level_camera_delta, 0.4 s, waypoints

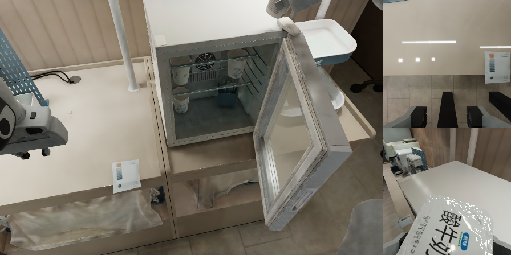R 221 285 623, -69 65 32, 44 2 90, 57. L -419 582 374, 0 100 0, 98 0 21, 39. Camera 833, 0 78 62, 100 0 0

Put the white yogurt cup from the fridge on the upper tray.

R598471581506493503496 L500500500500500500501
